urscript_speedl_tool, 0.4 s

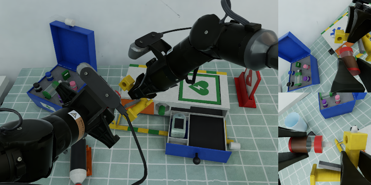R -23 398 358, -65 74 17, 53 28 80, 20. L -86 373 305, 30 55 78, 67 46 -58, 27. Camera 557, -3 75 66, 100 4 0

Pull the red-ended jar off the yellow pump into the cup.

speedl(in_tool([0.001, 0.000, -0.002, 0.00, 0.00, 0.00]), a=5) # right
rq_move(255) # right
speedl(in_tool([0.000, 0.000, -0.001, 0.00, 0.00, 0.00]), a=5) # left
rq_move(255) # left
